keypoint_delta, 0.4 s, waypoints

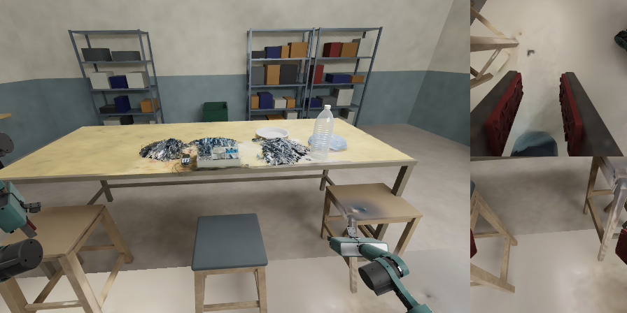R 406 649 564, 0 58 81, 100 2 -2, 86. L -628 471 451, 7 99 8, 70 0 -72, 22. Base. Head 0 26. Camera 582, -1 45 89, 100 1 0

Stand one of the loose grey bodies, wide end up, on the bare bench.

R500500500 L500500500 B519506483
